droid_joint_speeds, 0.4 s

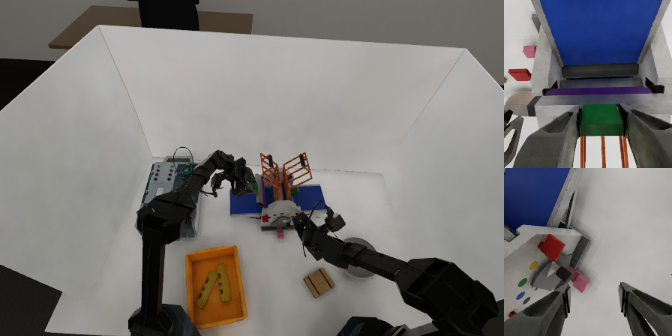R joints 37 1 45 -45 27 130, 323 -125 134, 49 0 -87, -72 -57 -41, 41. L joints -12 30 -8 -43 63 -88, 477 56 176, 3 -62 -78, 100 7 -2, 32. Camera -73 63 980, 62 1 -78, 5 -100 3

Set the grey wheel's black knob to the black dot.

[0.14, 0.17, 0.03, -1.08, -0.05, -0.11, 0.36, 0.00, 0.00, 0.00, 0.00, 0.00, 0.00, 1.00]
